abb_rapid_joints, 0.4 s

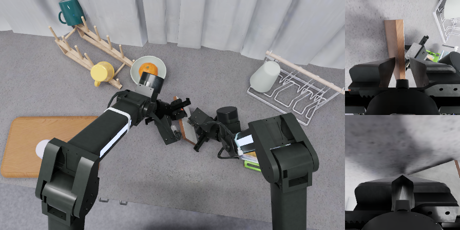R joints 12 137 58 28 -25 -33, 428 -94 11, 45 53 -72, -78 62 -4, 0. L joints -22 128 92 -28 31 143, 425 -36 131, 9 -62 -78, 8 -78 63, 28. Camera 141 -2 886, 36 -1 -93, -4 -100 -1
T_ROB_R: MoveAbsJ [11.7,136.9,57.9,28.2,-24.9,-32.5], vmax, fine, tool0;
T_ROB_R: g_MoveTo 0.0;
T_ROB_L: MoveAbsJ [-22.0,127.6,91.9,-28.0,30.7,142.6], vmax, fine, tool0;
T_ROB_L: g_MoveTo 28.1;

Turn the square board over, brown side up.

T_ROB_R: MoveAbsJ [11.9,137.2,57.7,26.7,-25.4,-32.5], vmax, fine, tool0;
T_ROB_L: MoveAbsJ [-24.7,130.6,98.2,-37.8,19.7,141.1], vmax, fine, tool0;
T_ROB_L: g_MoveTo 0.0;
